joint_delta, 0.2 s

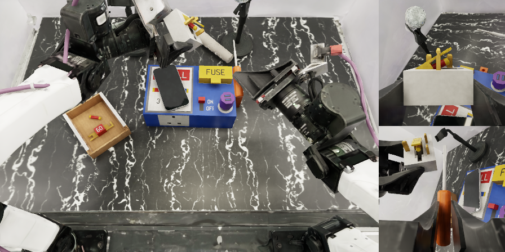R joints 21 63 33 28 -12 57, 326 -112 266, 84 54 -3, 28 -48 -83, 17. L joints -23 94 73 15 40 20, 419 19 301, 44 -89 -7, -87 -40 -29, 72. Camera -2 1 717, 42 0 -91, 0 -100 0

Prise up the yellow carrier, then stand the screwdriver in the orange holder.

R450573673149406584483 L496494488524491504459
